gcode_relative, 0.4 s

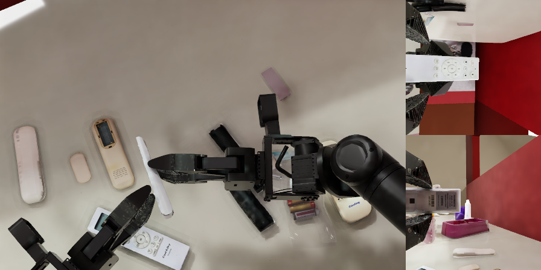R 387 8 191, 39 92 -1, -1 0 -100, 40. L 352 17 191, 43 -90 0, 0 0 100, 73. Camera 154 16 1181, 25 -10 -96, -38 -92 0

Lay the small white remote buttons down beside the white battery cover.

T1 G91 G1 X4.0 Y-43.6 Z-3.8 A-3.1 B-0.6 C0.4 S0.0
T2 G91 G1 X-17.0 Y32.7 Z-2.9 A2.1 B1.0 C0.9 S74.3
